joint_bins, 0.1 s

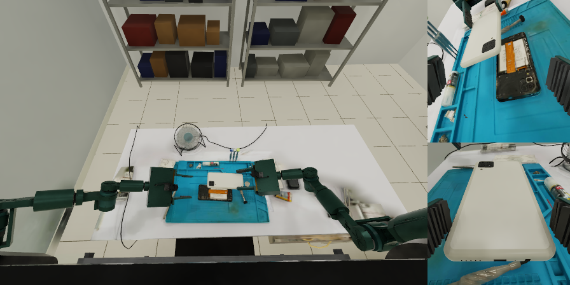R joints -92 84 100 -59 85 79 -116, 366 -119 81, 3 95 -31, 100 -5 -6, 78. L joints 66 57 -13 -80 16 -11 -20, 324 107 116, 13 -89 -43, -91 6 -41, 79. Torso joints 16. Base. Camera 61 -1 847, 56 0 -83, -1 -100 -1

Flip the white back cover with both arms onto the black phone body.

128 128 128 129 128 128 127 229 121 126 137 129 124 127 119 255 128 128 128 128
